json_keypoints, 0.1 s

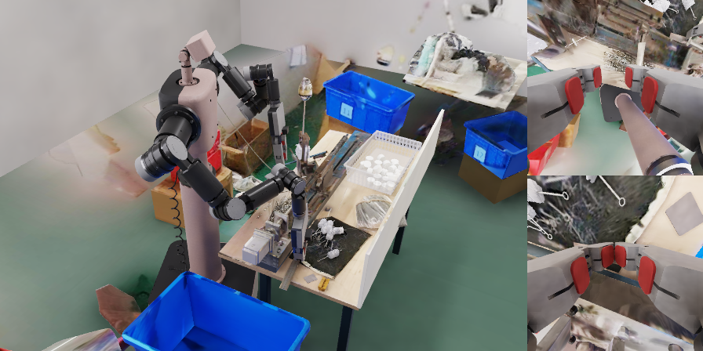R 468 -248 11, 6 19 -98, -14 -97 -20, 8. L 359 144 210, 14 -15 -98, -15 -98 13, 50. Camera 457 -1623 1346, -8 82 -56, 99 10 0
{"right": {"points": [461.0, -270.4, 128.2, 470.2, -233.9, 13.4, 466.3, -261.1, 7.9]}, "left": {"points": [341.4, 162.0, 327.3, 353.6, 109.7, 214.4, 363.8, 178.7, 205.4]}}

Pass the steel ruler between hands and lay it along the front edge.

{"right": {"points": [460.1, -278.4, 127.3, 467.9, -242.2, 12.3, 464.5, -269.6, 6.9]}, "left": {"points": [341.5, 162.1, 327.3, 353.4, 108.0, 214.7, 364.0, 180.1, 205.2]}}
